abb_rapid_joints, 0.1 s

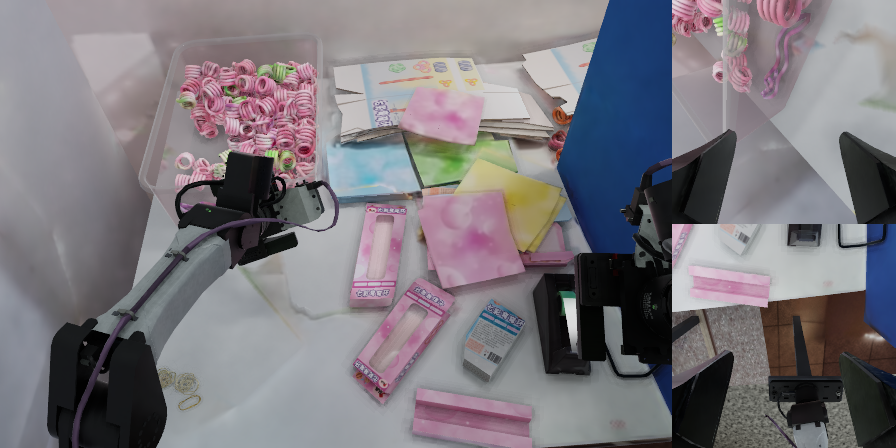R joints 13 86 110 -87 6 12, 274 -258 303, 47 0 -88, -2 -100 -1, 87. L joints -14 127 110 -29 -16 62, 579 240 137, 72 10 -69, -64 -30 -70, 86. Camera 6 -7 855, 61 9 -79, 5 -100 -7
T_ROB_R: MoveAbsJ [12.8,85.8,110.4,-87.3,5.9,12.5], vmax, fine, tool0;
T_ROB_R: g_MoveTo 87.0;
T_ROB_L: MoveAbsJ [-14.4,127.4,110.3,-29.1,-15.9,62.0], vmax, fine, tool0;
T_ROB_L: g_MoveTo 86.1;

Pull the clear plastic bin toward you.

T_ROB_L: MoveAbsJ [-12.5,126.2,111.1,-24.8,-12.6,72.1], vmax, fine, tool0;
T_ROB_L: g_MoveTo 87.0;
